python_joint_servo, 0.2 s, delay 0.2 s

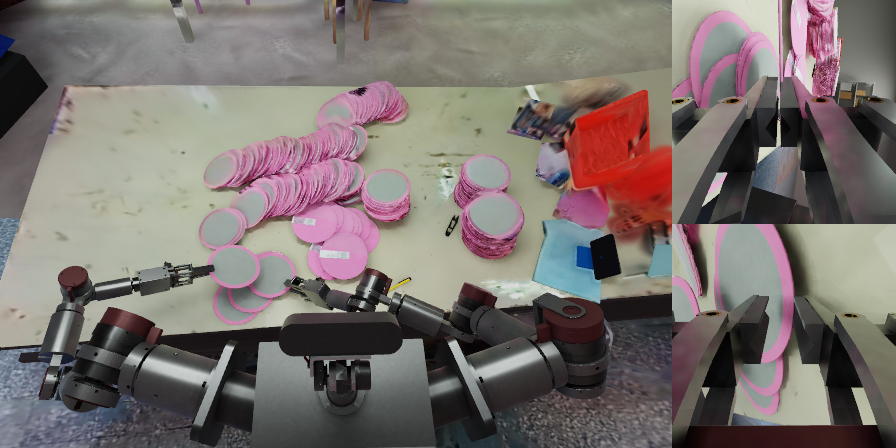R joints 141 -104 -140 -56 20 46 107, 360 160 34, 45 63 -64, -38 -51 -77, 19. L joints 86 56 -103 -67 -108 74 3, 386 410 115, 36 -87 -35, 13 -32 94, 2. Camera -160 1 1267, 52 1 -85, -2 -100 -2
right.servo_j([2.459, -1.814, -2.447, -0.975, 0.348, 0.807, 1.860])
right.gripper.move(0.019)
left.servo_j([1.510, 0.976, -1.801, -1.164, -1.888, 1.288, 0.056])
left.gripper.move(0.002)

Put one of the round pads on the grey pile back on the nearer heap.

right.servo_j([2.475, -1.826, -2.457, -0.929, 0.359, 0.787, 1.859])
right.gripper.move(0.018)
left.gripper.move(0.000)
